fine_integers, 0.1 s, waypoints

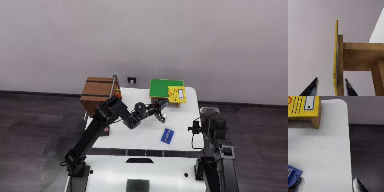R 200 -307 229, 74 -1 -67, -1 -100 0, 56. L 380 -146 130, 51 -86 1, 0 -1 -100, 31. Camera -185 -49 1007, 57 4 -82, 3 -100 -2
20047,-30656,22894,28703,-83,12690,5629,37955,-14587,12964,-5227,19097,-19316,3102

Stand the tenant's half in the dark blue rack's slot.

20046,-30656,22894,28714,-83,12658,5554,39445,-17136,12764,-5395,19268,-19140,2978
